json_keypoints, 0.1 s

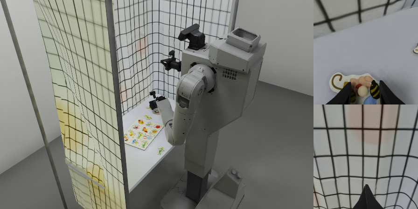R 508 -241 409, 100 2 -2, 2 -100 0, 0. L 562 -189 20, 69 -32 -64, -40 -91 2, 36. Camera -586 1283 1305, 49 -66 -56, -80 -60 0
{"right": {"points": [387.7, -244.1, 412.2, 507.4, -231.4, 409.4, 507.9, -251.4, 409.5]}, "left": {"points": [478.5, -150.3, 97.4, 550.6, -214.2, 20.5, 573.1, -163.3, 19.5]}}

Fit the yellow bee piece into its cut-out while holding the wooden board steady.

{"right": {"points": [387.7, -244.0, 412.2, 507.4, -231.3, 409.4, 507.9, -251.3, 409.5]}, "left": {"points": [477.5, -150.3, 96.7, 550.8, -214.5, 21.1, 573.5, -162.9, 20.4]}}
